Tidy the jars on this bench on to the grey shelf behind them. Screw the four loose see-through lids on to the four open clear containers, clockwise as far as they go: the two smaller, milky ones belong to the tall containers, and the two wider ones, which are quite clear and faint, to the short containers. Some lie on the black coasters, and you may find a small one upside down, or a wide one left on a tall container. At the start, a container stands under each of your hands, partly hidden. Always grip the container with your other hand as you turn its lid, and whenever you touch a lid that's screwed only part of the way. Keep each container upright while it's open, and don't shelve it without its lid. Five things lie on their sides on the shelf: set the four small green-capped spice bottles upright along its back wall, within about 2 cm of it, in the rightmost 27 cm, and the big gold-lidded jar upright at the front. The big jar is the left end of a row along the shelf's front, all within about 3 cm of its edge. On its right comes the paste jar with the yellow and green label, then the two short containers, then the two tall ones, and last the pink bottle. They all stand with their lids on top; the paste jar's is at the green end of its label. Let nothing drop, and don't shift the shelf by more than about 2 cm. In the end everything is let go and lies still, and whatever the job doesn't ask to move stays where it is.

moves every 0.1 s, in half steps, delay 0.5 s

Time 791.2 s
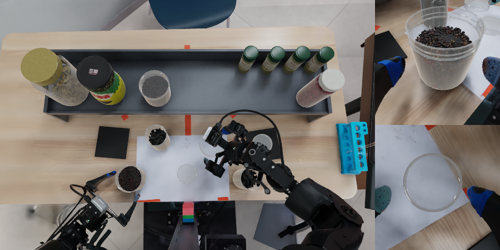C579 R516707276457586526551500586094e571637227 L452701247566522572574500433094e422637201

R497506501 L507500508
L505498504
hold
hold
hold
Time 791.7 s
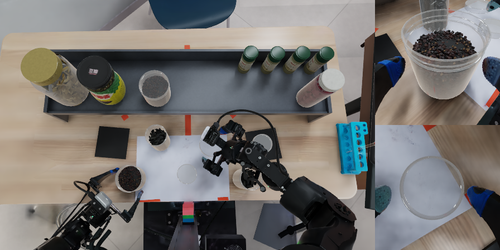C579 R514710277457586526551500586094e568638228 L455702250566521572574500433094e423638202

hold
hold
hold
hold
hold
R500500500500500500470 L498500499500500500468
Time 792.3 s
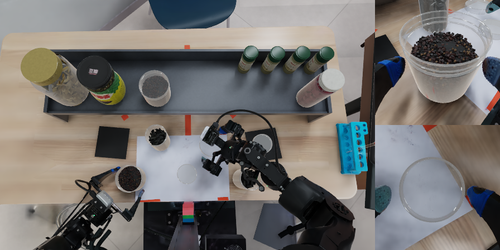C579 R514711277457586526551500586094e568638228 L455702250566521572574500433094e423638202

R500500500500500500470 L498500499500500500468
R500500500500500500482 L498500499500498500479
R500500500500500500486 L498502499500500500486
R500500500500500500486 L501500498500500500486
R500500500500500500486 L500500500500500500486
R486488487493494497490 L512494497500516500490
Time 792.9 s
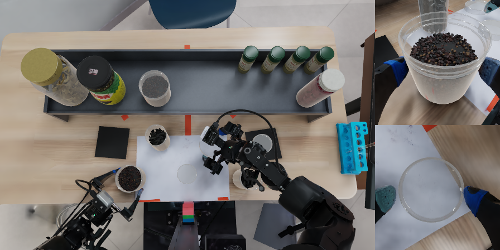C579 R514711277457586526551499586079e568638228 L455702250566521572574500433077e423638202

R475476473487488494490 L525488494500532500490
R470452470488478497490 L532482497501540498490
R471434477493472501490 L530478503503538499490
R485452495499480502490 L521484503503524499490
R490450498504480502490 L519486502503522499490
R493438492504474502490 L524488496500528500490
R488436497505474504490 L522486501501526498490
